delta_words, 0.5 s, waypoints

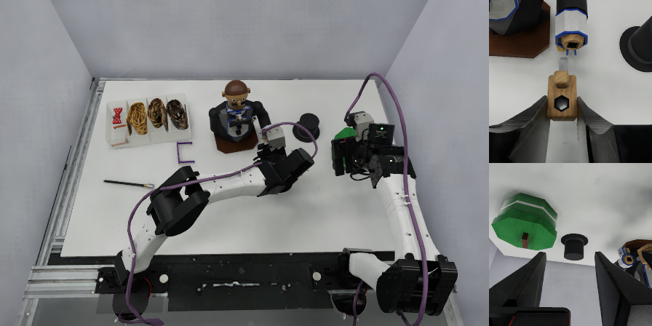R 317 792 466, -12 74 66, -97 5 -23, 61. L 108 860 535, -10 38 92, 96 -21 20, 26. Camera 962, 2 87 50, 100 -3 0

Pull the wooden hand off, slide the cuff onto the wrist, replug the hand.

R right 25 up 12 near 27 tipnear 8 ccw 3 tipleft 1 close 1 L right 16 down 11 away 2 tipaway 2 ccw 2 tipleft 12 close 10
